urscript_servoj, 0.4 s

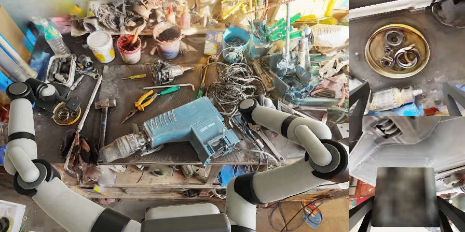R joints 7 145 30 -141 27 57 -79, 346 -408 58, -24 -59 -77, 93 -36 -2, 71. L joints -85 55 -71 -49 -9 -38 -78, 488 449 91, 7 16 -99, -90 43 1, 89. Camera -14 14 906, 45 -2 -89, -9 -100 -2
servoj([0.1224, 2.5343, 0.5322, -2.4619, 0.4748, 1.0016, -1.3786]) # right
rq_move(53) # right
servoj([-1.4789, 0.9520, -1.2338, -0.8617, -0.1622, -0.6630, -1.3546]) # left
rq_move(3) # left

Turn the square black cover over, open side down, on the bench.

servoj([-0.1412, 2.3314, 0.2073, -2.4209, 0.5176, 0.7874, -1.2764]) # right
rq_move(168) # right
rq_move(0) # left
